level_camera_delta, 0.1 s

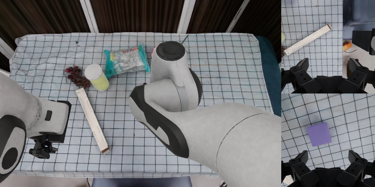R 61 713 280, -1 100 0, 96 1 -27, 85. L -251 559 120, -1 100 0, -6 0 -100, 85. Camera 881, -2 92 40, 100 2 0

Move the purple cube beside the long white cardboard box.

R488526518500486499500
